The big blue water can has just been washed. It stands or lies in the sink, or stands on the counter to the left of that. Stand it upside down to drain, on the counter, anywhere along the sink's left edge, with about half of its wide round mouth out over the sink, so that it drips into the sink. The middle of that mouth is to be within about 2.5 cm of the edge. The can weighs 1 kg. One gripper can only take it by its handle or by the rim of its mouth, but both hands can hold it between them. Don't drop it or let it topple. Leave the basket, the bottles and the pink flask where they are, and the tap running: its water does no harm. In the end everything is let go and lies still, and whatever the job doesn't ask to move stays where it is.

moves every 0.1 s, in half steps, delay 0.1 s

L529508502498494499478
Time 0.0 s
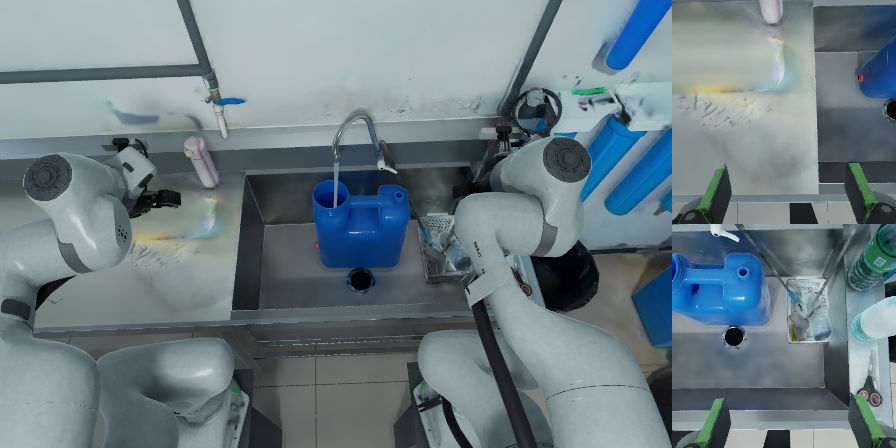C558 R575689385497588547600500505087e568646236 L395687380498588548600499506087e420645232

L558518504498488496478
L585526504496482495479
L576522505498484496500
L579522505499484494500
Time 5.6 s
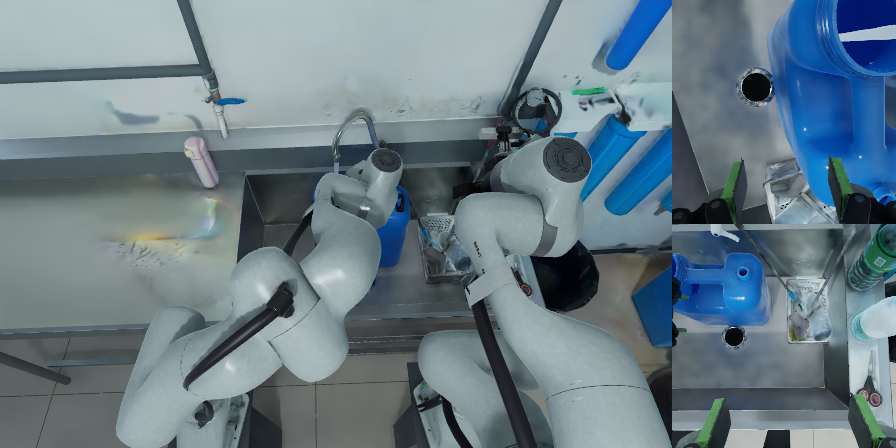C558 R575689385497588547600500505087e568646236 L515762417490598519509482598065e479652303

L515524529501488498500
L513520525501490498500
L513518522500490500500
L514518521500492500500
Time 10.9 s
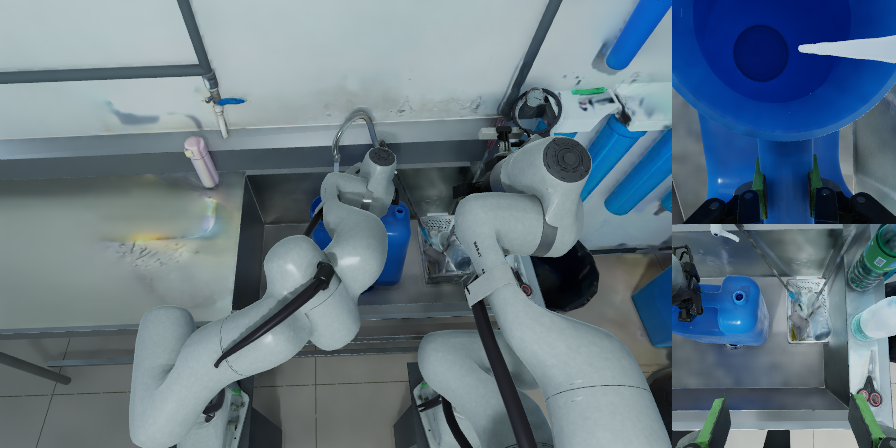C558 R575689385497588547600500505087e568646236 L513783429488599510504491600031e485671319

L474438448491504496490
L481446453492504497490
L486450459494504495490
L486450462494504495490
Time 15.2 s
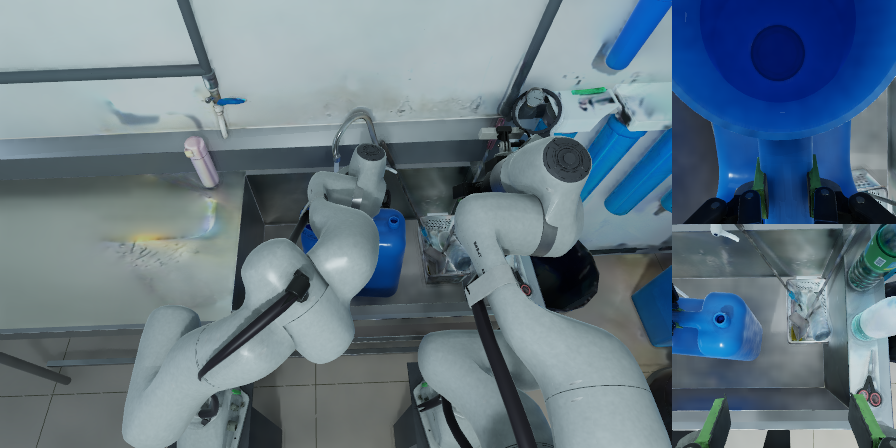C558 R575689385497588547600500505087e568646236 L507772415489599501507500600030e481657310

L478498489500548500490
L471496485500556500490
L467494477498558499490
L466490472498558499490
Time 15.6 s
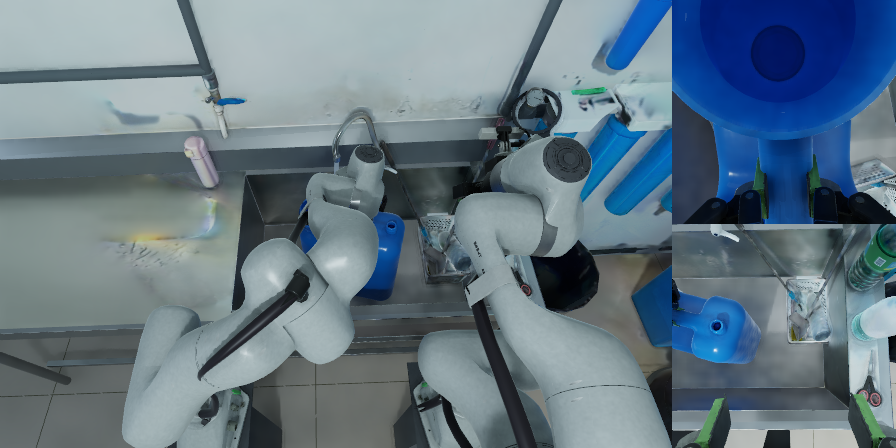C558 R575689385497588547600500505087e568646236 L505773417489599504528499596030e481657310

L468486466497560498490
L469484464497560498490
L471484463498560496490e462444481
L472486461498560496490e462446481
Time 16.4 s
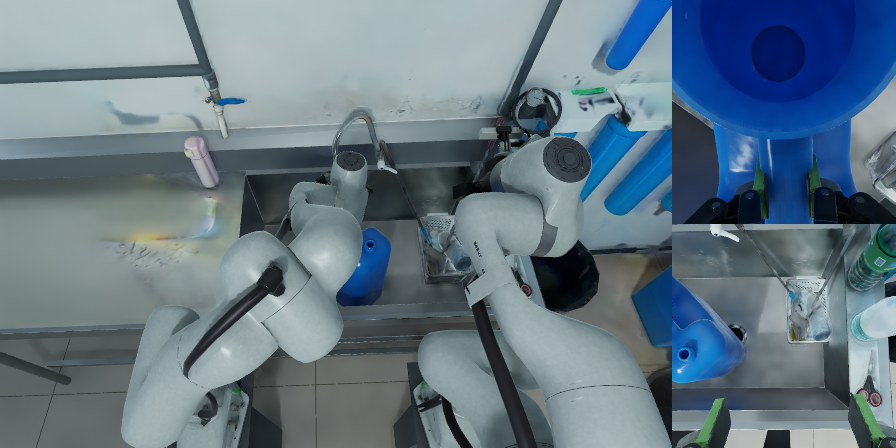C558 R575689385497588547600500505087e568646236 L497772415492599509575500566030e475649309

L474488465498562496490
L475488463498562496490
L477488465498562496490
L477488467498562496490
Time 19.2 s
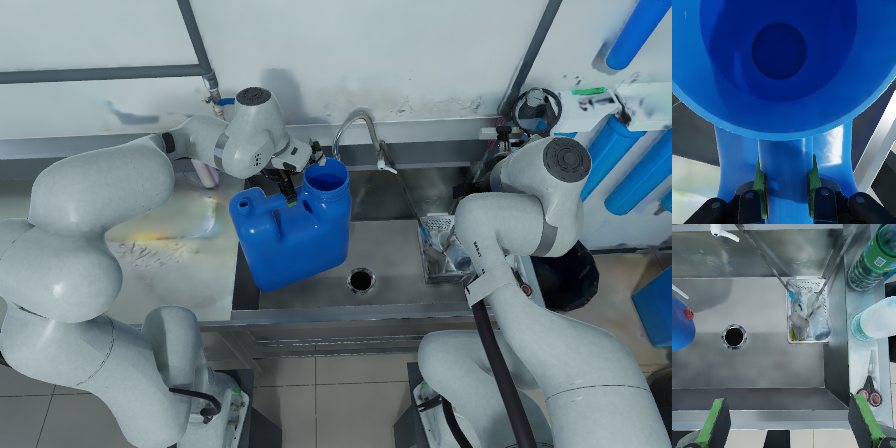C558 R575689385497588547600500505087e568646236 L464721408509600500537497407030e399621309

L490326493504554495490
L473332492504552495490e428524498
L454368490505542496490e424526495
L444402488505532494490
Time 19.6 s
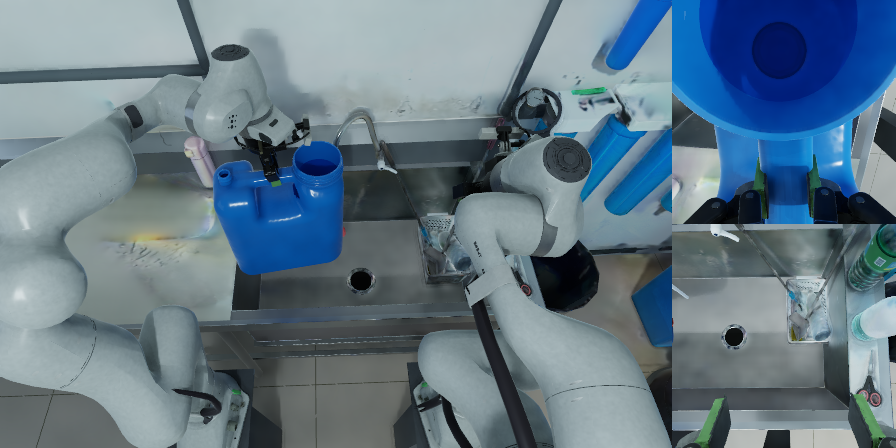C558 R575689385497588547600500505087e568646236 L455697408509600496515495401030e388624308

L442428484506526492490
L465448481504522491490
L459458481505518494490
L455464480506516495490
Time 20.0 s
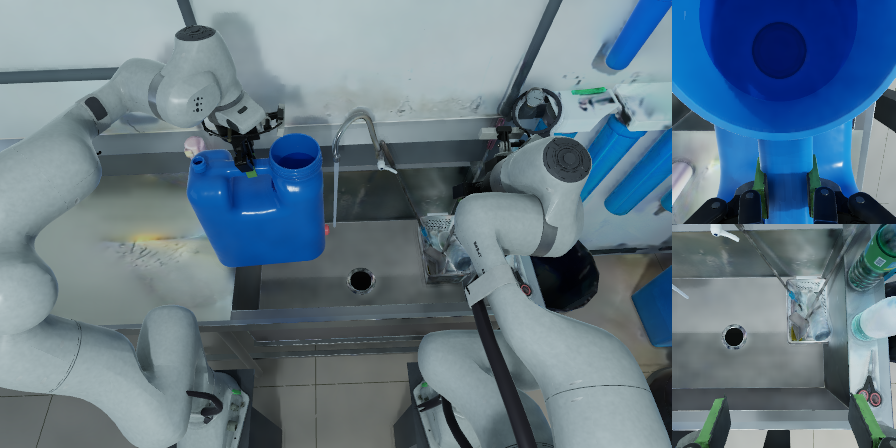C558 R575689385497588547600500505087e568646236 L444692408510599495510494401030e379627306

L443470482508514496490
L459472481508514496490
L457472480508514496490
L454472478508514496490
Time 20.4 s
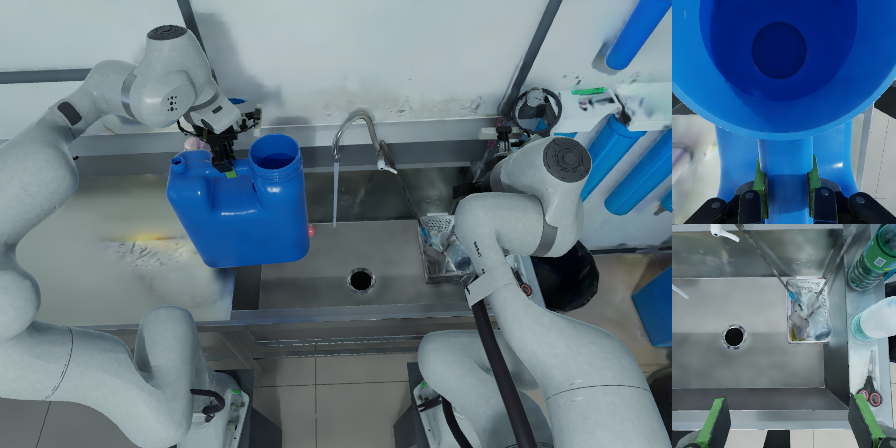C558 R575689385497588547600500505087e568646236 L432692407510599495509494401030e374630303

L446472479508514496490
L462470481508514496490
L457472480508514496490
L453474482508514496490
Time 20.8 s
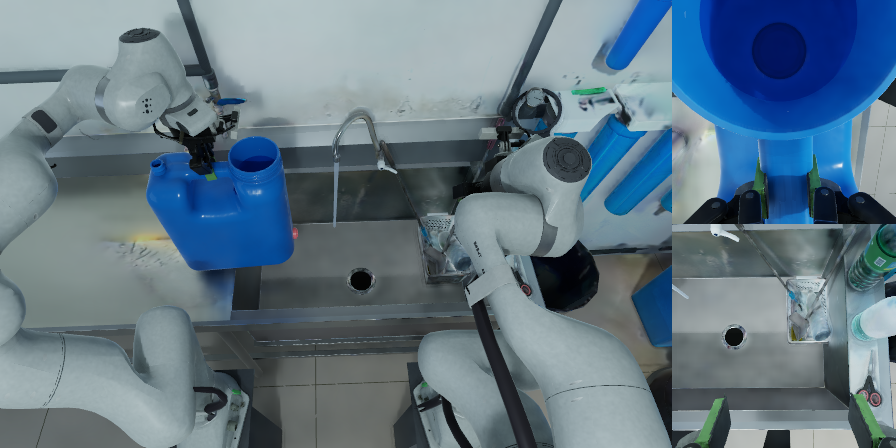C558 R575689385497588547600500505087e568646236 L420693406511599494509493401030e369632299

L445476483510514497490
L461476485510514497490
L458476486510514497490
L457478487508514496490
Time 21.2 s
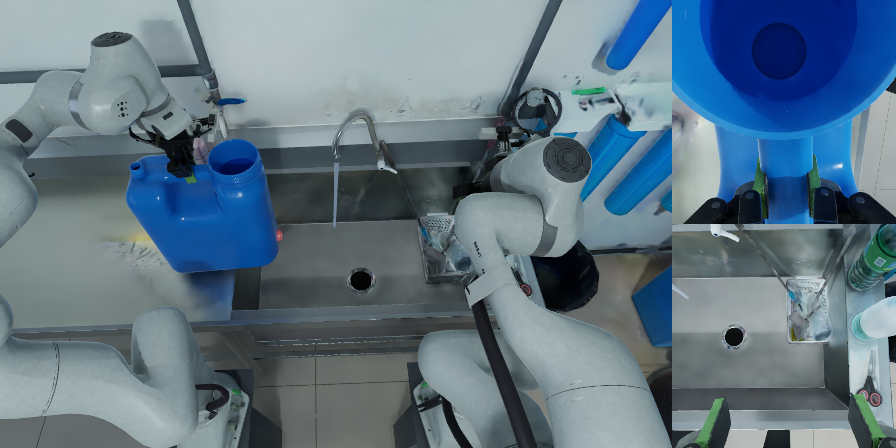C558 R575689385497588547600500505087e568646236 L408693405511599494509493401030e365635295

L454480488508514496490
L460478490510514497490
L480488493510514497490
L501496496510514497490
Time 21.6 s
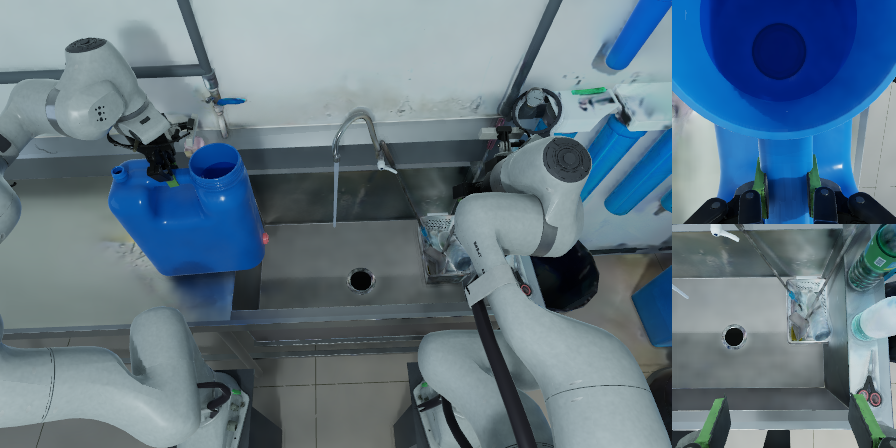C558 R575689385497588547600500505087e568646236 L396695403512599494509493401030e361637292

L518502496508514499490
L526504499510514500490
L530498503511514498490e484514491
L531488506511514498490e486512492
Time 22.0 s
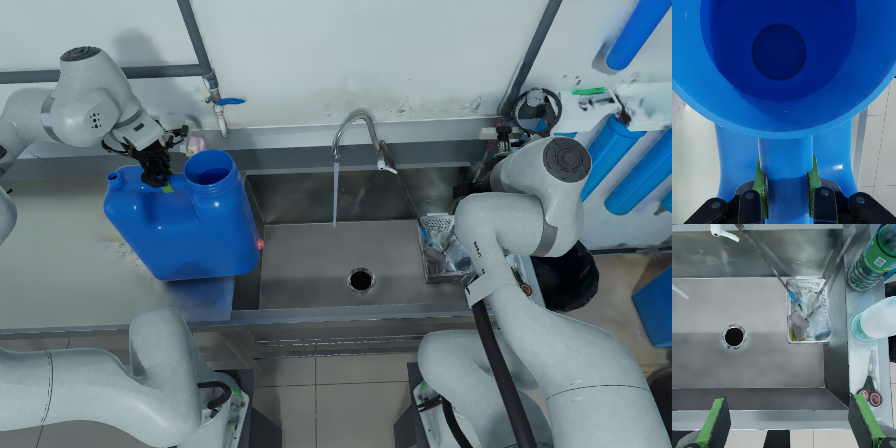C558 R575689385497588547600500505087e568646236 L394699402511599493509492401029e360639291

L532492504511514498490
L534498505511514498490
L535504504511514498490
L536508505511514498490
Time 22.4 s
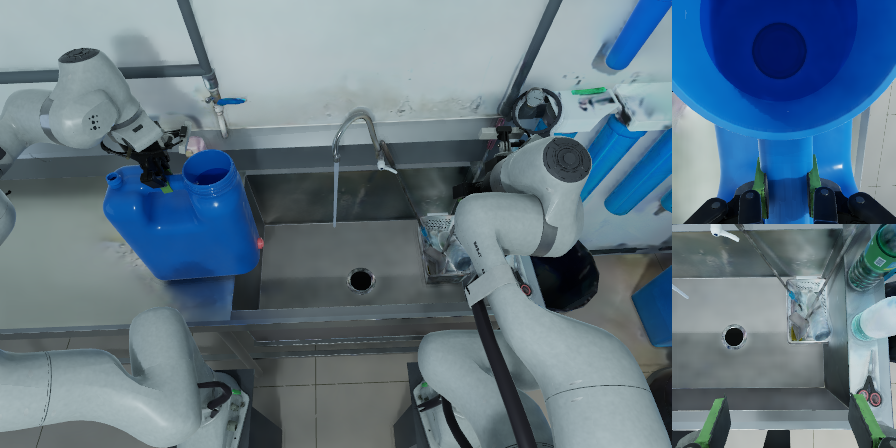C558 R575689385497588547600500505087e568646236 L394699402512599493509492401029e359639290

L536508505511512498490
L536508505510512500490
L536508505510512500490
L536508505510512500490
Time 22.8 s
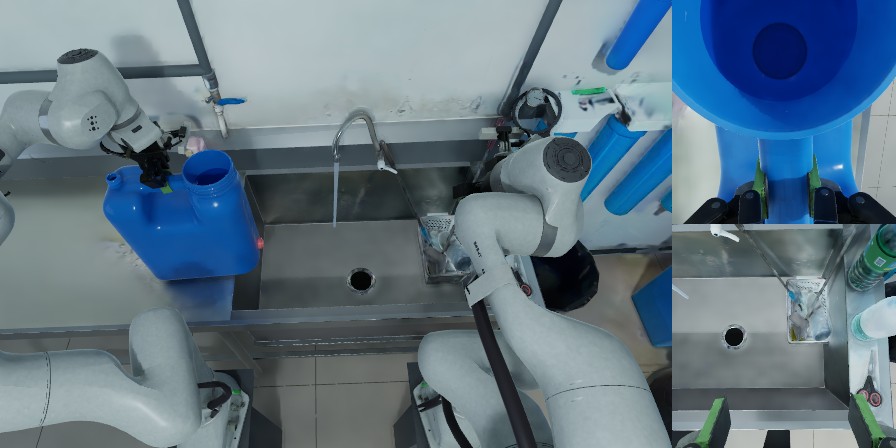C558 R575689385497588547600500505087e568646236 L393699402512599494508493401029e358640290

L536508505510512500490
L538508503510512500490
L536508502508512499490
L533508500507510498490
L527506498504508498490
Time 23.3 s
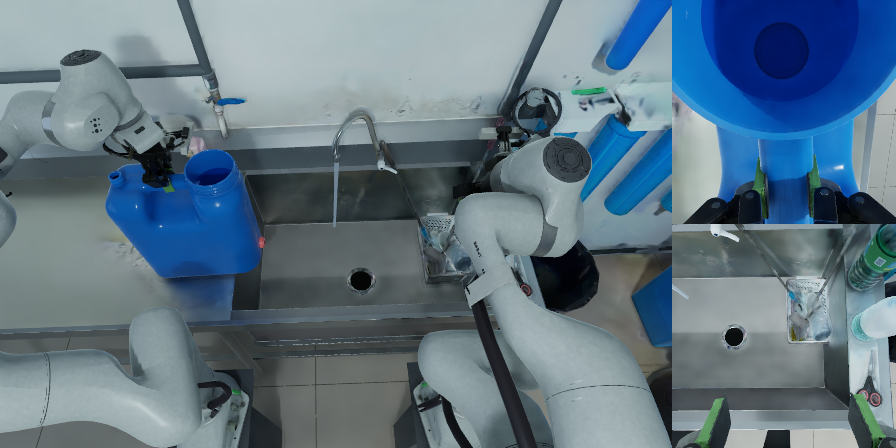C558 R575689385497588547600500505087e568646236 L395699403511599496507495400029e358640290

L500500500500500500490
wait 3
R474512508496492502478 L500500500500500500537
R447524517492484501478 L500498500500500500537
R421534525488478503479 L500498500500500500537
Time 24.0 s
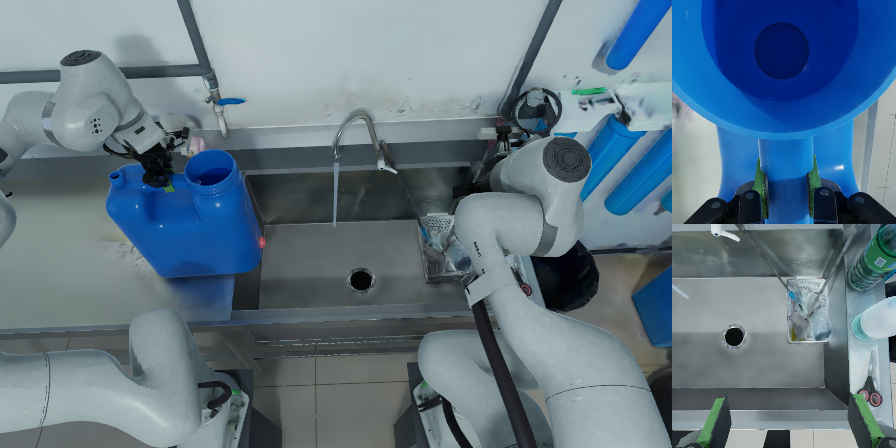C558 R574690385497588547600500507072e570645237 L395699403512599496507495400040e358640290

R429532524488480503494 L500496500500500500526
R427534530488478503500 L503492500500500500513
R425532533486476505500 L503490500
R414532537485474503500 L503490500
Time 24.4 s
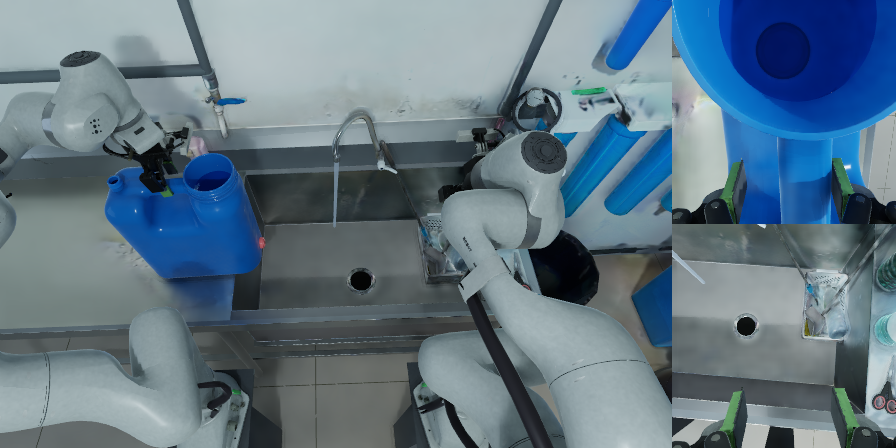C558 R564695387492591542599502516065e574641241 L395700403512599496507495400066e358640290

R431522531488480503500 L503490500
R429524534488478503500 L498462499500500493500
R425526536486476505500 L494432498502500487500
R414532537486474505500 L492408497502500481500
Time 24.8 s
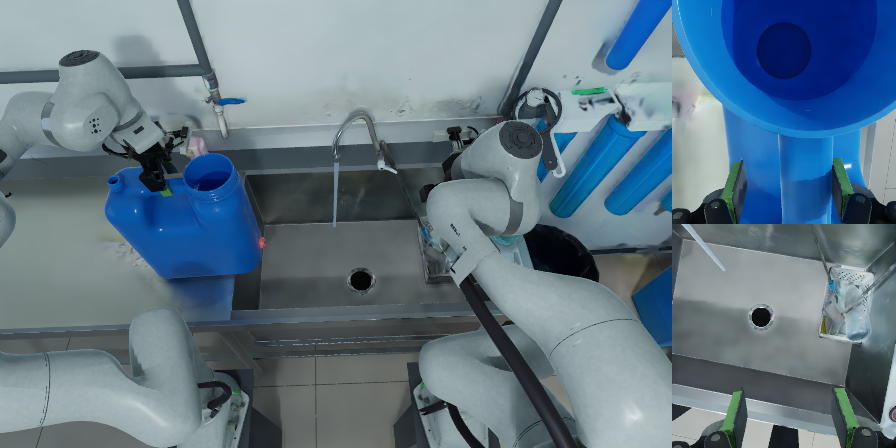C558 R554699391486593535597505525065e577635249 L394699404512599497507496400066e358641290

R430524532488480503500 L497420490499502482500
R427528533488478503500 L481428485498504476500
R423528535488476503500 L468436483497504470500
R412532536486474505500 L453436482498504466500
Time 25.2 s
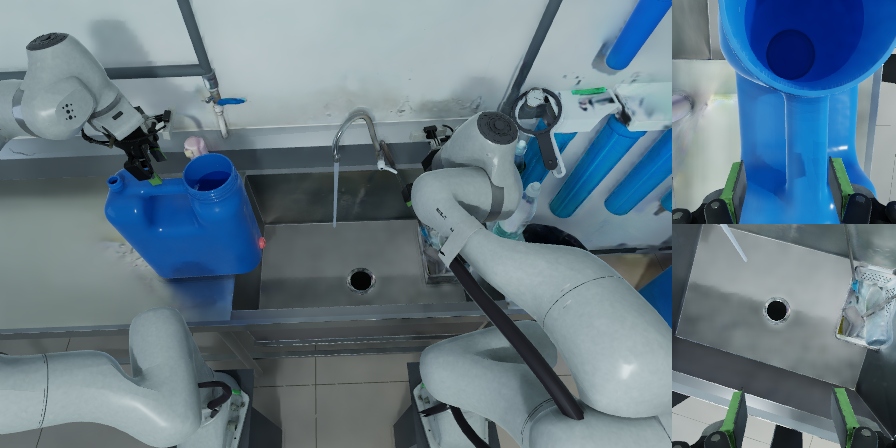C558 R543704394481594527593508536065e579628260 L390687404520598500509498400066e356642289

R431524531489480504500 L463450482497504470500
R429528534490478507500 L452466481499506472500
R423530535490476507500 L445480480499506472500
R413534535490474510500 L433486479497506470500
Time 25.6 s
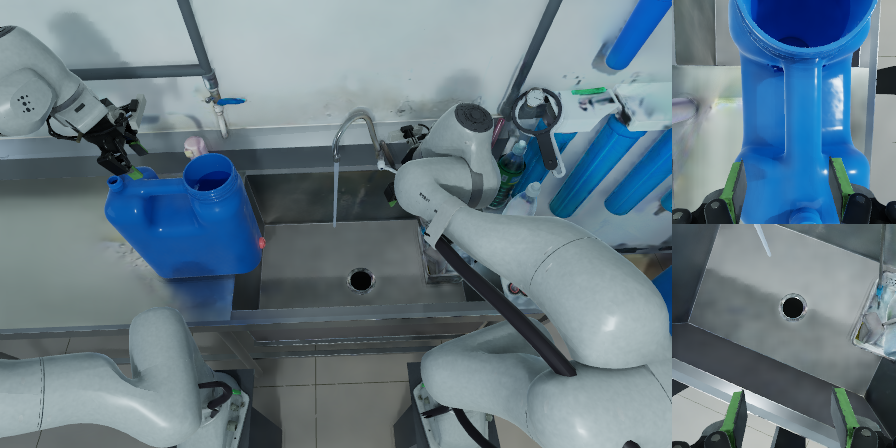C558 R534708397478595521589511544065e578624269 L382683404530595501509498400066e353646288

R433526529492480507500 L452488481497506475500
R431530531493480510500 L449486481498506473500
R426530532496478512500 L445484483501506473500
R416534531496474515500 L433482482500506470500
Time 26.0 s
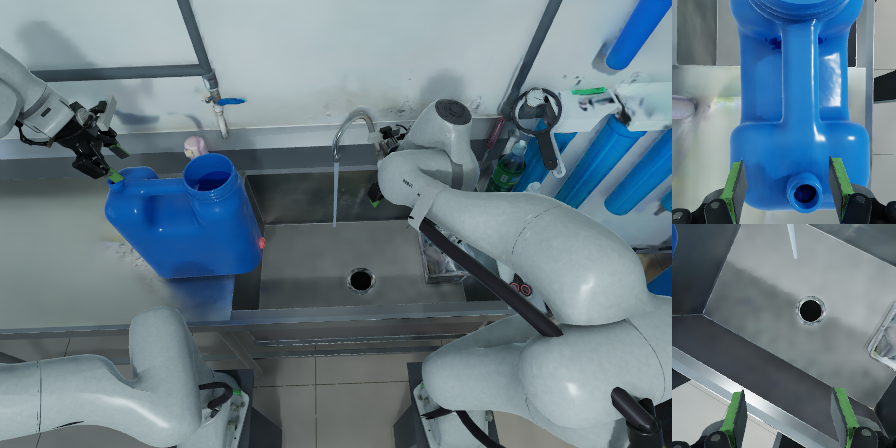C558 R523712400472595515584516553065e577621280 L371683403539592501509497400066e349650287

R435526526496480512500 L452482484499506474500
R431530525498478513500 L451486485500506470500
R424532527501478516500 L451492488503506467500
R414534527504474521500 L440498490502506464500e478532519
